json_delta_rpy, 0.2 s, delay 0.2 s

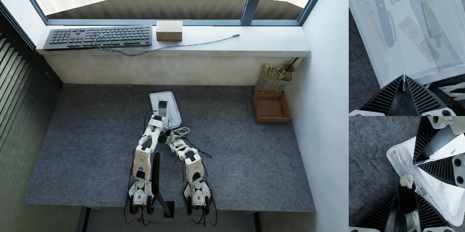R 258 5 24, 75 36 -55, 66 -36 66, 11. L 281 24 38, 29 -10 -95, -11 -99 7, 0. Camera -154 -37 927, 48 2 -88, 1 -100 -2

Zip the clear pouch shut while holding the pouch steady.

{"right": {"position": {"x": -1.3, "y": 12.1, "z": -0.3}, "rotation": {"roll": -0.1, "pitch": 0.1, "yaw": 2.1}, "grip": 0.00}, "left": {"position": {"x": -0.1, "y": 0.2, "z": -0.7}}}
